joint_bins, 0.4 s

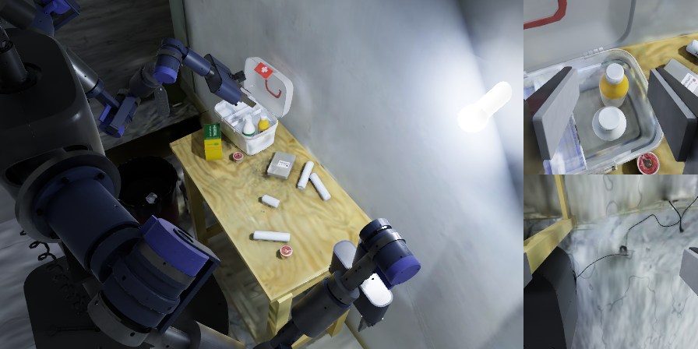R joints 119 -68 -67 -105 13 140 -4, 414 -480 120, -1 0 -100, 0 -100 0, 90. L joints 61 92 -55 -115 12 106 -37, 510 206 201, 66 -12 -74, -17 -99 0, 42. Camera 18 -787 1110, 31 58 -75, 88 -47 0

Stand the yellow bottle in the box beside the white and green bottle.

128 128 128 128 128 128 128 255 127 134 129 123 133 136 131 117
